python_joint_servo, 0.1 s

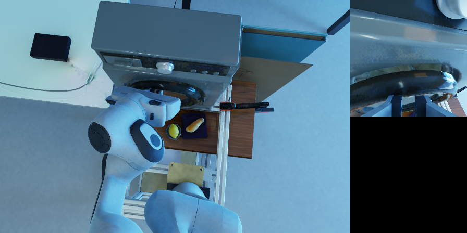R joints -9 -48 50 -171 -8 159 93, 345 151 339, 62 -29 -73, -16 -96 24, 14. Camera 138 61 1081, 18 3 -98, 12 -99 0
arm.servo_j([-0.161, -0.834, 0.869, -2.982, -0.139, 2.773, 1.621])
arm.gripper.move(0.014)

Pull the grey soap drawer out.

arm.servo_j([-0.028, -0.971, 0.811, -2.972, -0.107, 2.826, 1.653])
arm.gripper.move(0.056)
